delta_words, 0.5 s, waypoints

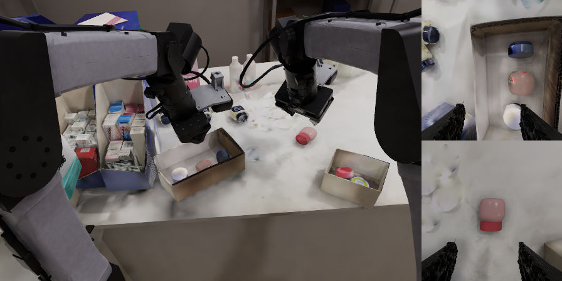R 179 450 529, 23 92 30, 77 2 -64, 58. L -75 428 477, 13 94 31, 41 23 -88, 51. Camera 549, -6 69 72, 100 9 0

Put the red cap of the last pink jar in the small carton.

R right 4 down 24 away 3 tipaway 1 cw 4 tipright 3 close 1 L right 11 up 6 near 1 tipaway 1 cw 2 tipright 2 close 1
